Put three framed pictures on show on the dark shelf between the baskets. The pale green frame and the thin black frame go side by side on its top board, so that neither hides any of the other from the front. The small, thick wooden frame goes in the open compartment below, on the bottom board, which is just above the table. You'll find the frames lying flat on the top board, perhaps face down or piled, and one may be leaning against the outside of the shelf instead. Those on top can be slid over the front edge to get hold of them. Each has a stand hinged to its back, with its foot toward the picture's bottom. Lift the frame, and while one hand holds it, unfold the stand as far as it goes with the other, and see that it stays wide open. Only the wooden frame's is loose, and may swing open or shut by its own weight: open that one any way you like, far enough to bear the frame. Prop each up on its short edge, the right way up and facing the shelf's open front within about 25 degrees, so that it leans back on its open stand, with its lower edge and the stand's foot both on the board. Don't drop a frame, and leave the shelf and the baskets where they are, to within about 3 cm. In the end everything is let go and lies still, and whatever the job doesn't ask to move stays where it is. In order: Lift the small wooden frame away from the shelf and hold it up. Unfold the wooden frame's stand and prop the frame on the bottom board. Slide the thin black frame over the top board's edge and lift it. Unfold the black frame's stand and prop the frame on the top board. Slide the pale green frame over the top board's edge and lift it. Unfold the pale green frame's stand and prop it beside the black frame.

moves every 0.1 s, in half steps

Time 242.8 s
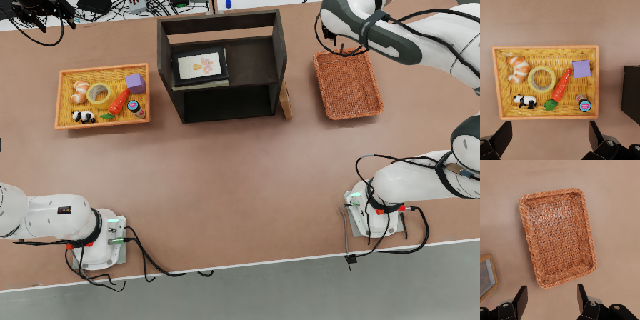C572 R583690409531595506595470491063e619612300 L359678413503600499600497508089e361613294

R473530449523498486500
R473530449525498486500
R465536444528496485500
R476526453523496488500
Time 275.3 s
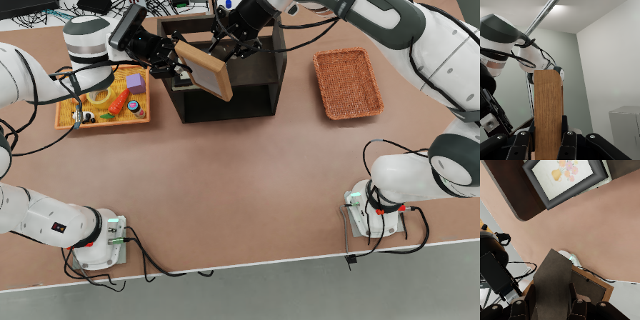C572 R484652369434570471575556464042e608614299 L471645358583478449452515414029e369613293

R514484505 L489508505496496502490
R514484505 L487508505
R514484505 L487506505
R512486505500500496524 L487506505
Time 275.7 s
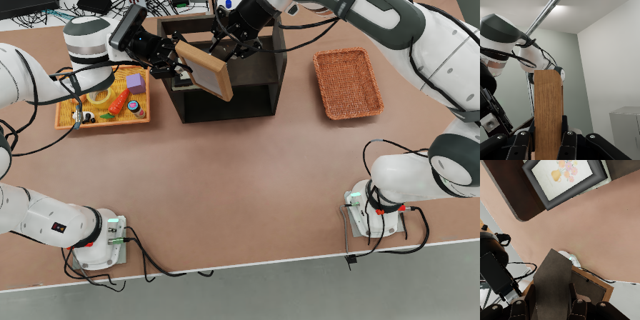C572 R484652370434570471575555464042e608614299 L471645358583478450452515414029e369613293

R510488505500500496524 L487506505
R510490503500500496524 L487506505
R508492503500500498516 L488504501
R506496505 L495496491
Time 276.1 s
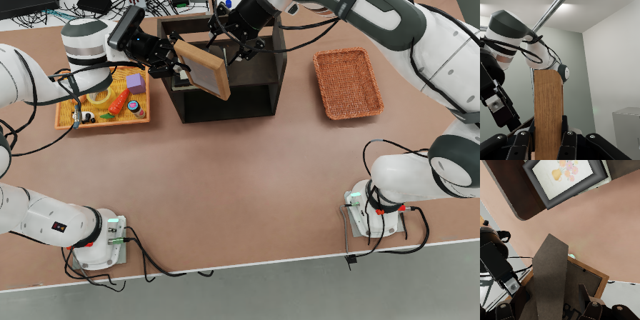C572 R484651369435570471575556464066e608614299 L469647360585478453454512412029e368613293

R505500507 L501490486
R521484514 L504488484
R536468520 L503490486
R546458525 L515516471499498494490
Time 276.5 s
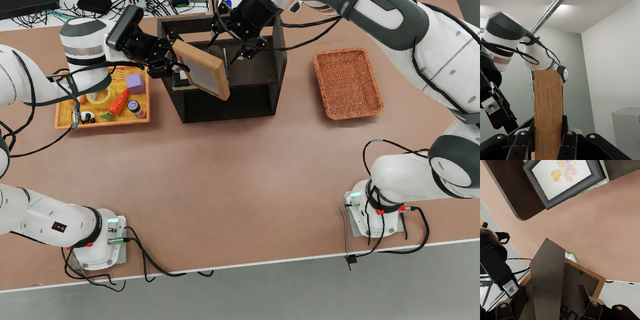C572 R486650370435570471575555464066e608614298 L469646359585478452453513412029e368612292

R546452527 L524542458493494491490
R544454524 L531562447489488487490
R530468519 L526554456491488489490
R543486514507494495500 L528558457491486489490
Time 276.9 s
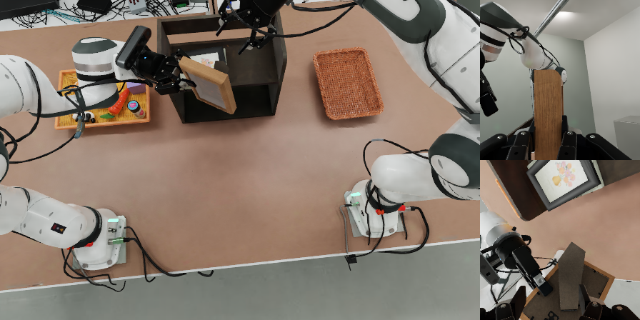C572 R491644372435570472575555465066e609613297 L473653351584471455456510411029e369612291

R557502510513488491500 L530558459491484489490
R573510509519482488500 L534564457491482487490
R561508510515486491500 L527550467495484491490
R565512510517486490500 L531558475493484491490
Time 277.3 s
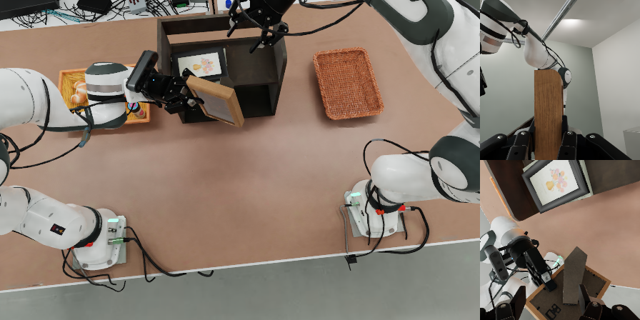C572 R498644372440575472580554474066e609613295 L476661344585465462461507408029e370612290

R571518509521484488500 L534566485491480491490
R579524510523480488500 L537576490487478491490
R586526508523480488500 L542592500485478490490
R588528509523480486500 L545600510485478490490
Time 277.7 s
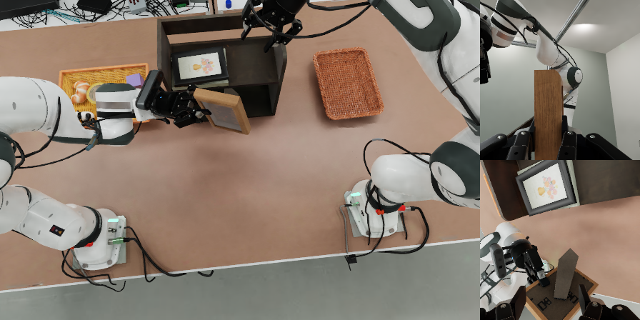C572 R508646372447581475584552488066e610614291 L480671342587459473471502404029e373613292

R588528507523480486500 L546604523485476490490
R566524506517486490500 L538580522489482493490
R566524504517484490500 L538578526489482493490
R572526505517482488500 L535576528487482493490
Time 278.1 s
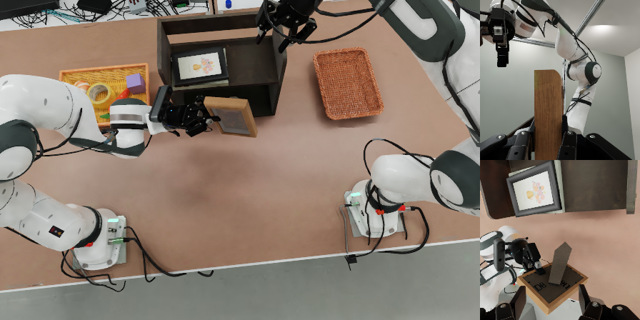C572 R517648372453586479588548500066e610614287 L485683344589456485481494402029e379617301

R582528506519480486500 L539582532484478494490
R566522504515484489500 L534566523490484495490
R566522502515484489500 L536570526490484495490
R572524501515482487500 L537574532488482497490
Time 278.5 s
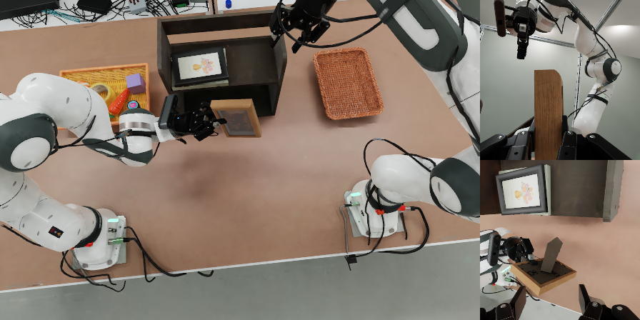C572 R525650372459589482589544510066e610615283 L488693347589455495488488401029e383620307

R580526502518478484500 L542582540486478497490
R564522502513482487500 L537566530490484497490e556546542
R566522500511482487500 L539572530492484499490e561548538
R570524499512480485500 L541576532490482501490
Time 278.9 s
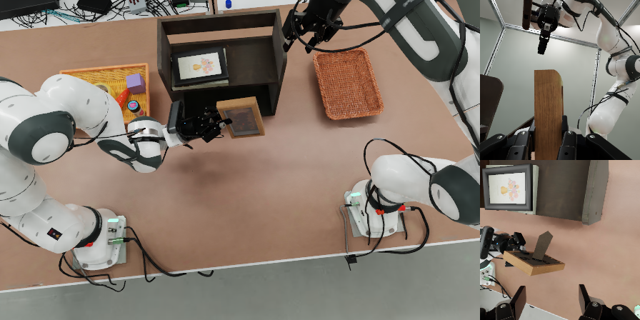C572 R536652372467594487591535522066e610616279 L492703352589456509499479402029e390626312

R582528500514476483500 L544586539489480505490
R564524500509482487500 L535570532492484503490
R566524498509480487500 L537578534491484507490
R573524497510480485500 L538582538491482509490e554546519
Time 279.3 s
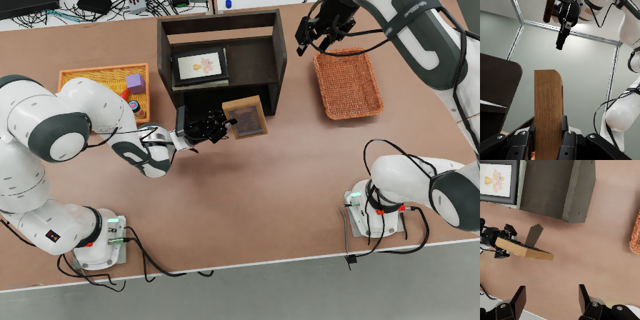C572 R545655372475596490591527532066e611617275 L495713357589460520508472404029e395631315

R583526498512476481500 L544592540489480511490e557548518
R566522498509482487500 L541574528491486507490
R569522497508480485500 L543578528489486509490
R575524497508478483500 L541584536489484513490
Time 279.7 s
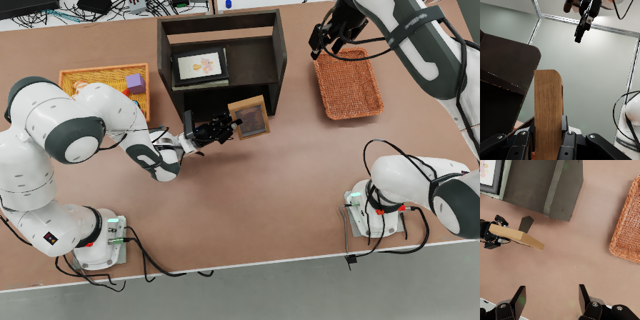C572 R555657372483598493589518542066e612618272 L499723361589466530519468407029e401635317

R581526498508476481500 L540590542487482515490
R564524498508480485500 L537574532489486511490
R559522498505482486500 L537568528489488509490
R553520497505484488500 L534562523491490509490
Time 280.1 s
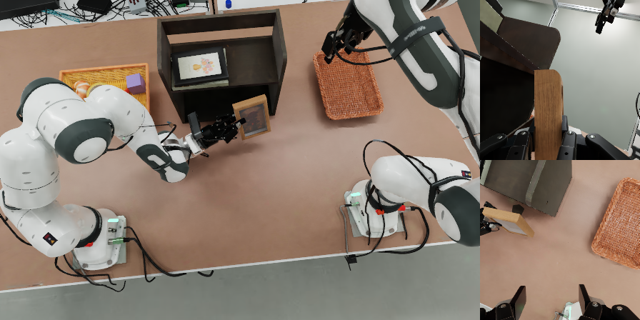C572 R564659372491600496586510550066e612619269 L502733366588474539528464411029e404638318

R548520499505484488500 L532558521491490509490
R544518500505486490500 L530552519493492507490
R538516502503488490500 L529544515493494507490
R532514503503490492500 L527540513495494506490
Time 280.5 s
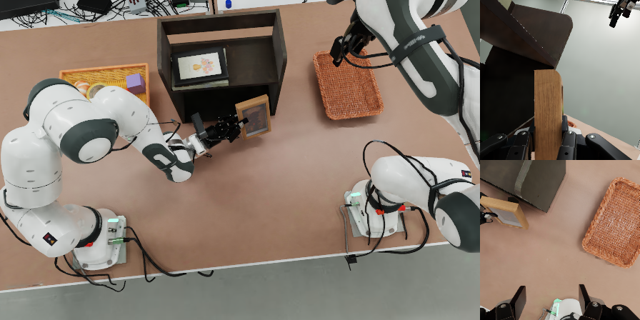C572 R569660371496600498584505554066e613620266 L504738369588479543533462414029e405640319

R528514505503490492500 L525536510495494506490
R526514505503490494500 L523534508496496504490
R524514504503490494500 L523536508496496504490
R524514504503490494500 L523536508496496504490
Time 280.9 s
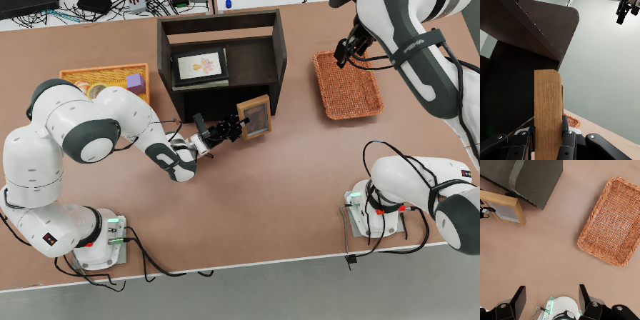C572 R572661371498600498583502556066e613620265 L505741370587481545535461415029e406641319

R520512506502492496500 L522532506498496504490
R513510507502494496500 L520526506
R511508507502494498500 L516520506
R509508509502494498500 L514518505
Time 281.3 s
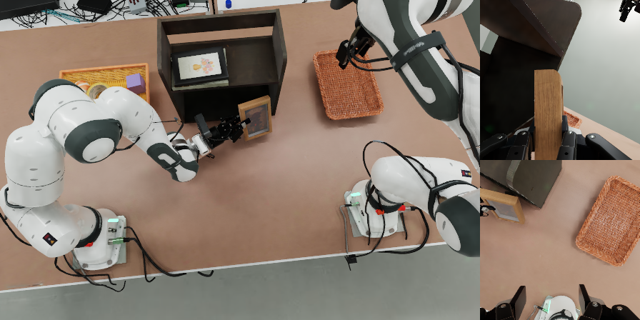C572 R573661371499600499582501557066e613621264 L506742370587482545536460416029e407642319

R507508509502494498500 L514516505
R507510509502494498500 L514516505
R505508509 L512516505
R503506506 L505512509
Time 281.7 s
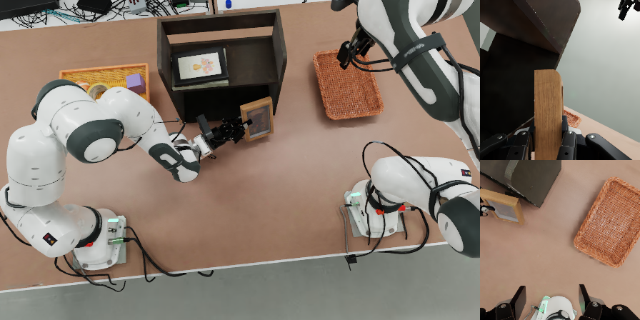C572 R574662371500600500581500559066e614621264 L508744369588483545536460415029e407643320

R502504504 L499508510
R500500504 L495504512
L493498509
L493496509
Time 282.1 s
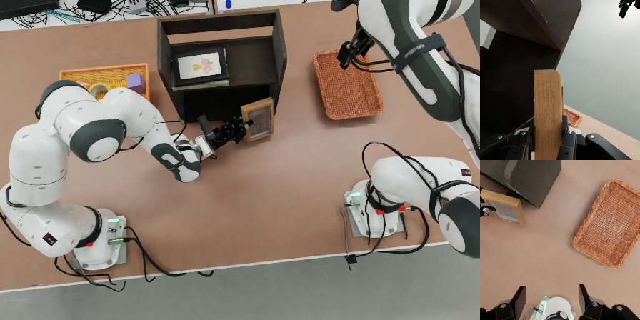C572 R575662372500600500581500559066e614621264 L508745370587483545536461415029e408645321

L493496507
L493496505
L494496503
L496496504
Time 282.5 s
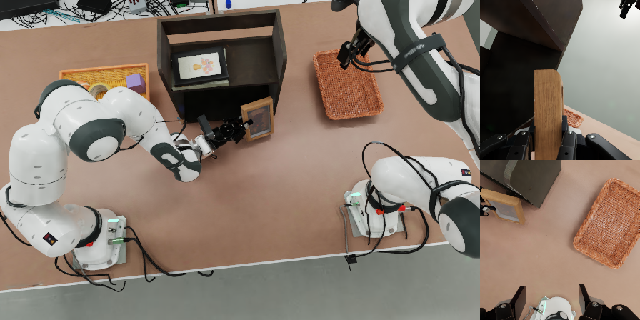C572 R575662372500600500581500559066e614621264 L508745370587483546536461416029e408644321

L496496504
L496496504
L494496503
L494496503
L494496503
L494496503
L494496503
L494496503
L494498503
L494498503
L496500504
L495500506
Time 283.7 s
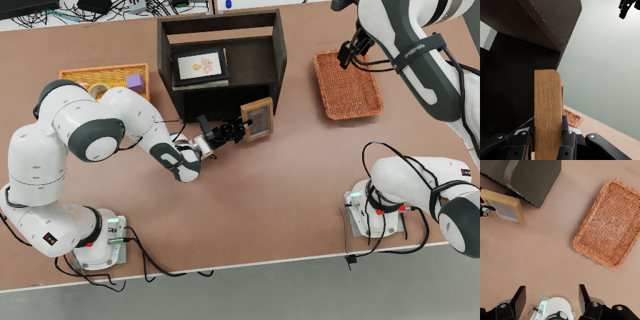C572 R574662372500600500581500559066e614621264 L508744370587483546536461416029e407644321

L497500506
L497502506
L497502506
L497502532
L494502558
L494502580
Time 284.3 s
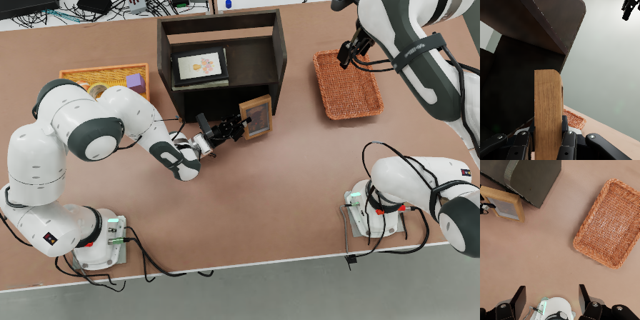C572 R574662372500600500581500559066e614620264 L506744374586483548538461416029e407644321

L499506590
L507508589
L515514578498508498490
L524518565498512500490
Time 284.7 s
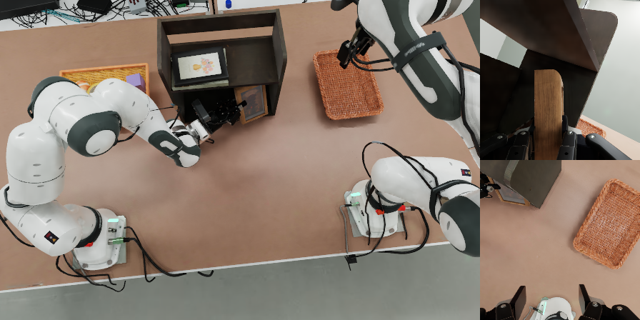C572 R574662372500600500581500559066e614620265 L502742390583482553544461419029e404644324

L530526547498514500490e501542534
L535528532498518500490e501542534
L536530518500520500490
L542530504500522500490
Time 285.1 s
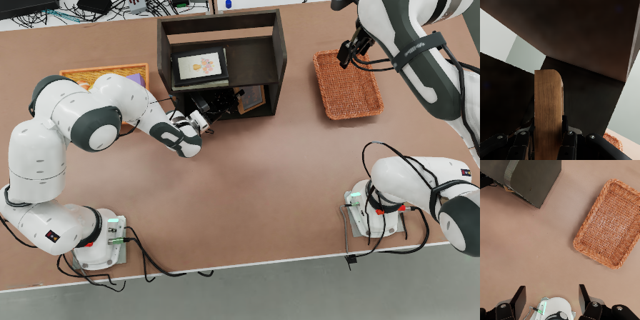C572 R574662372500600500581500559066e614620265 L500742402580482557547460422029e403647327

L545532490502526502490
L550530481502526502490
L551528473502528502490
L549532467502528502490
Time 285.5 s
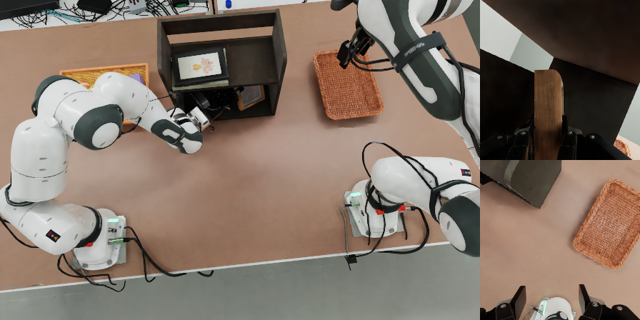C572 R574662372500600500580500559066e614620265 L499743406579482558548459422029e403649328

L550538463502530502490
L548542460504530504490
L548540460504530504490
L548536458504530504490e504534520
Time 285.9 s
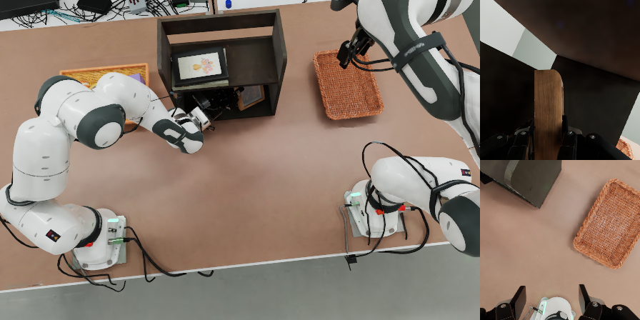C572 R574662372500600500580500559066e614620265 L499745407579482559548458423029e404650329

L548530457504530504490e502530518
L549524455504530504490
L551522453506530505490
L551522451506532505490
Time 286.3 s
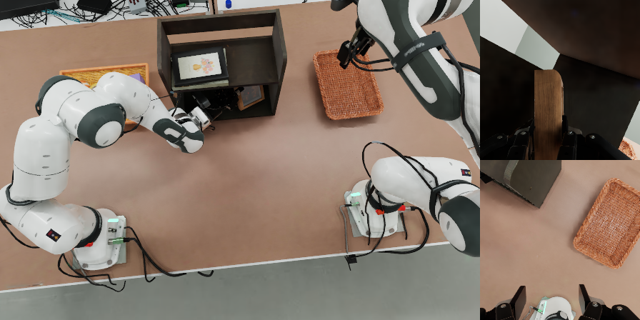C572 R574662372500600500581500559066e614620265 L499746407579483559548458423029e403651330

L551520449506532503490
L545516450506530503490
L537512453506526503490
L528504457506522503490
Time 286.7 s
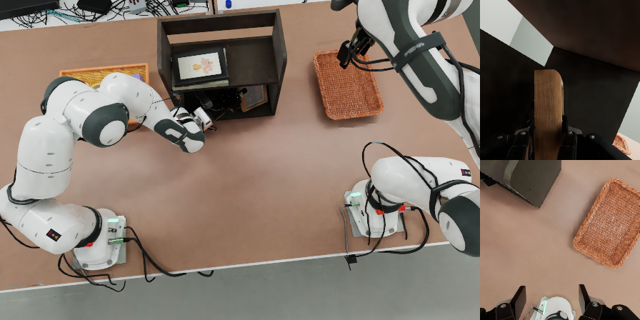C572 R574662372500600500581500559066e614620265 L503748406582482554544459420029e404654331

L522502458504520504490
L518502462502516502490
L513500469502512502490
L506500478502508502490
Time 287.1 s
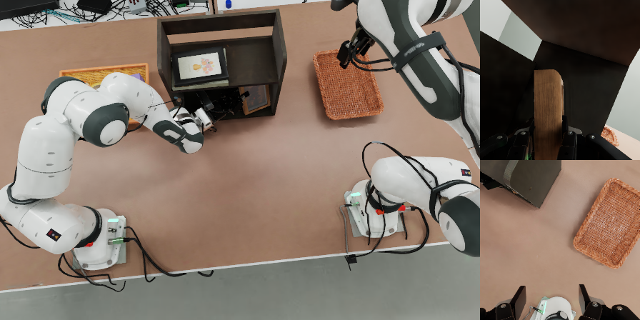C572 R574662372500600500581500559066e614620265 L505748402586482549539460417029e404655332

L501500486
L499498492
L496498496
L496498496
L496498498
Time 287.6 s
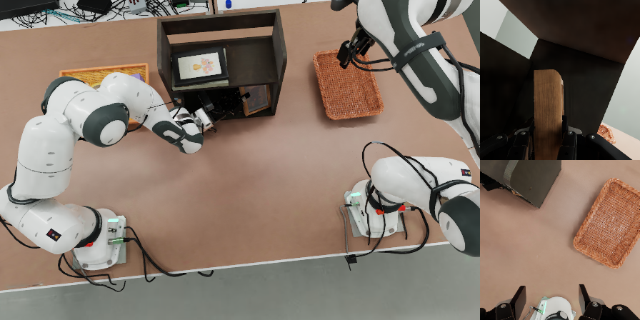C572 R574662372500600500581500559066e614620265 L506748401586482547538460416029e404655332

R482510500503488490521 L498498498500500500529
R466518503504474482521 L500500500500500500529
R449526503507462475520 L500500500500500500529
R439530510507454473507 L500498500500500500522
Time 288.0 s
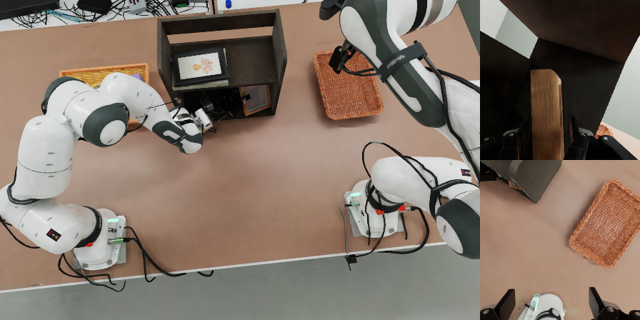C572 R571664371510599502575491566087e613620265 L506749401586482547538460416054e404655332

R434530516505450472500 L500498500500500500509
R434530520503448474500
R436530520503446474500 L477494486
R436528522500446476500 L453492469
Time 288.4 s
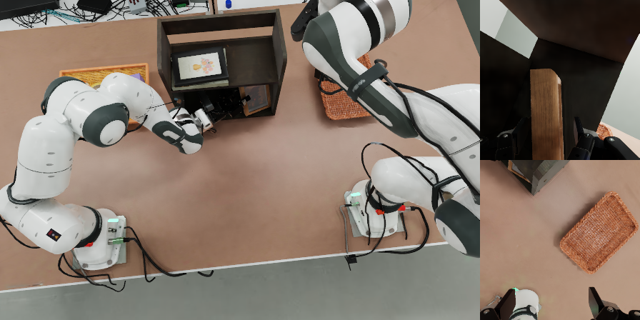C572 R563668371525596509555478580087e611619268 L505749400586482547538460416058e404654332

R434528520500446476500 L439488450
R434528518498446476500 L430484437
R436528516498450476500 L447478423
R440526516498454478500 L467474410
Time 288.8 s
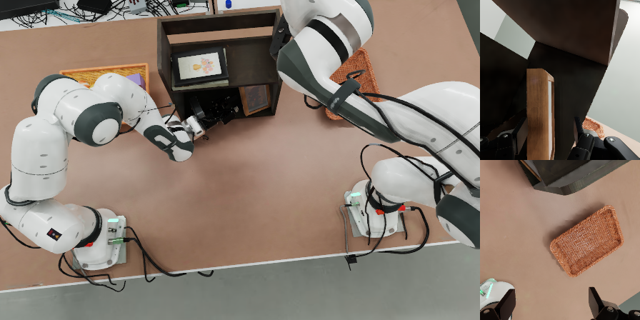C572 R556672372537592517532471590087e610617274 L498748391587482547536458417058e401649330

R446524515498460484500 L484474414504498504500
R450522515496460483500 L497474411504496504500
R450520513496460483500 L500474414504494502500
R450520513496462483500 L502476420504492502500
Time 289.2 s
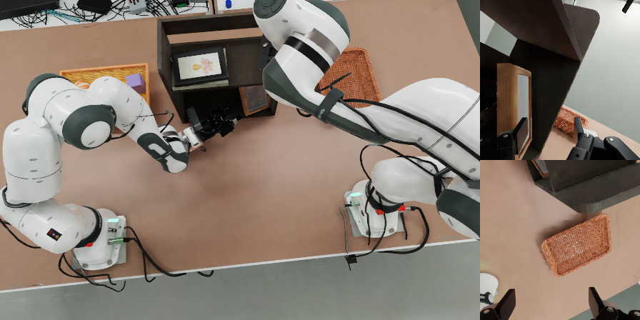C572 R551674373543587523514468594087e609616278 L497745377588482544534458416058e400644326

R449524511496462483500 L483464432502500498500
R447526509496460483500 L461450444501510492500
R449524509496462483500 L448442459499516490500
R449526507494462483500 L440434460495524487500
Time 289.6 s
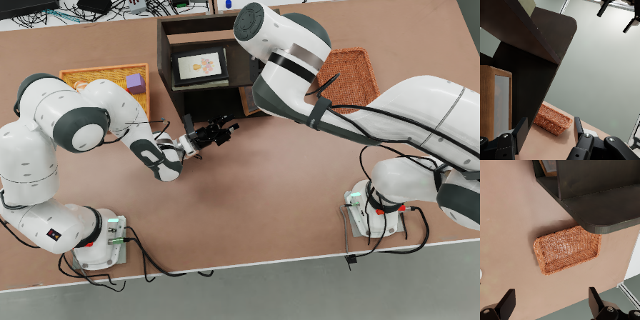C572 R546676374548582530497467594087e608615283 L494740366590479538526457414058e398640323

R447526507494460481500 L433432463493526485500
R449526507494462481500 L435432466493526485500
R449526505492462481500 L437432462493528487500
R449526503492462481500 L438432460493528487500e465458470
